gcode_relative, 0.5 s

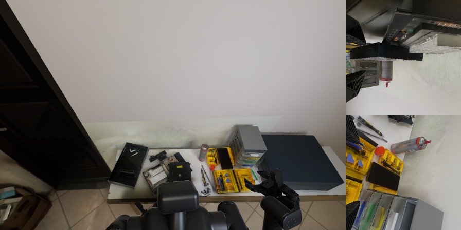R 267 -446 205, 76 30 -58, 37 -93 -1, 95. L 242 6 78, 78 -62 -7, 5 -4 100, 47. Camera -99 23 1156, 67 -4 -74, -5 -100 0

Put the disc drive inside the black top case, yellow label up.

T2 G91 G1 X1.7 Y-0.7 Z-10.0 A-2.3 B1.4 C1.4 S47.4
